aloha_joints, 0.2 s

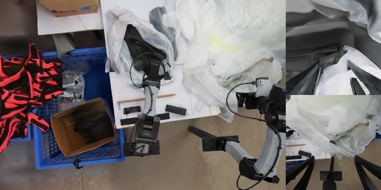R joints -12 78 98 -85 -7 -11, 274 -268 1062, 43 3 -90, 1 -100 -3, 98. L joints -11 115 72 -19 4 42, 453 128 788, 45 -15 -88, -75 -60 -28, 64. Camera 258 215 2019, 4 -1 -100, -6 -100 1
[-0.198, 2.002, 1.251, -0.331, 0.061, 0.738, 0.65, -0.213, 1.361, 1.702, -1.485, -0.122, -0.187, 1.00]

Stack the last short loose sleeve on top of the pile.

[-0.183, 1.870, 1.271, -0.456, 0.068, 0.720, 0.59, -0.213, 1.361, 1.702, -1.485, -0.122, -0.187, 1.00]
